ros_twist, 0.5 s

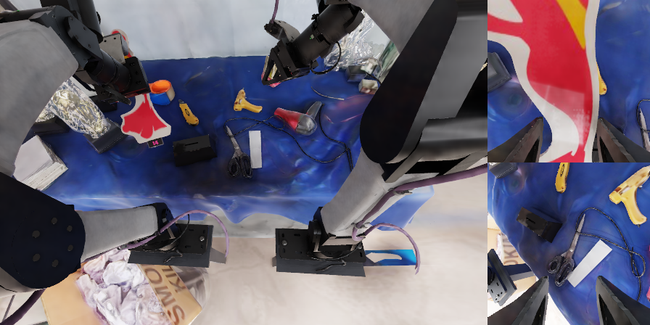R 342 -62 246, 11 61 -79, 67 -63 -40, 39. L 320 275 233, 57 15 -81, 33 -94 6, 43. Camera -59 -25 552, 48 6 -87, 5 -100 -4

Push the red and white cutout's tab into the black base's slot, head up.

right_twist: {linear: {x: 0.001, y: 0.097, z: -0.027}, angular: {x: 0.28, y: 0.05, z: 0.35}}
right_gripper: {position: 0.038}
left_twist: {linear: {x: -0.010, y: -0.107, z: -0.023}, angular: {x: 0.07, y: -0.40, z: -0.03}}
left_gripper: {position: 0.038}
